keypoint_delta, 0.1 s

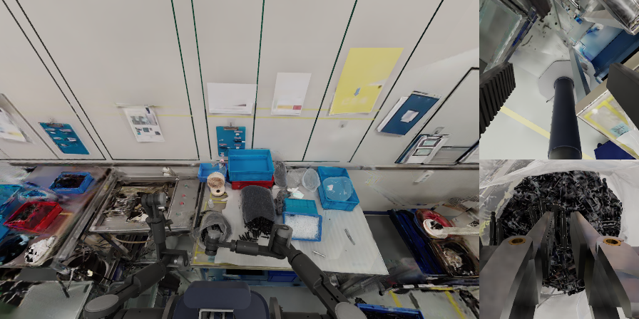R -162 1201 555, -10 75 66, 90 -22 38, 14. L -449 1154 506, 1 100 -6, 78 3 63, 74. Camera 1315, 0 71 70, 100 -1 0

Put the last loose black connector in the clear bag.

R506460472494507490502507494 L500500500500500500500500500
